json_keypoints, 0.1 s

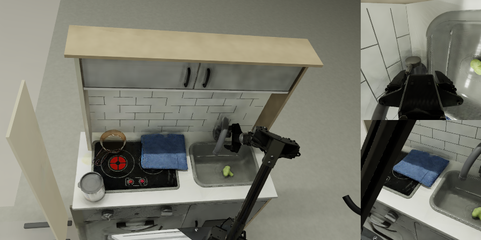R 396 -132 47, 59 20 -78, -80 6 -60, 55. Camera -198 252 887, 61 -20 -76, -12 -98 15
{"arm": {"points": [324.7, -155.6, 141.0, 426.0, -134.1, 69.8, 366.0, -129.9, 25.1]}}

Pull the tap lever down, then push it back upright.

{"arm": {"points": [298.5, -158.9, 113.8, 407.7, -140.0, 54.0, 352.4, -136.7, 2.2]}}
